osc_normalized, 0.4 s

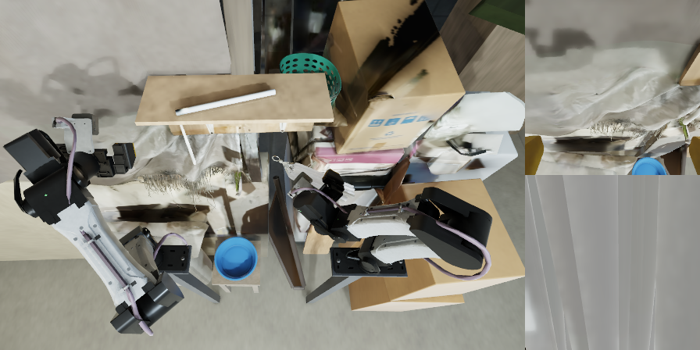R 226 -183 635, 90 -8 -43, 34 -49 80, 70. L 190 361 877, 82 1 -57, 2 -100 1, 94. Camera -179 -14 1461, 46 1 -89, 2 -100 -1

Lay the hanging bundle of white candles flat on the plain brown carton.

[0.112, -0.620, -0.029, -0.162, 0.410, -0.499, -0.27, 0.000, 0.000, 0.000, 0.000, 0.000, 0.000, -1.00]
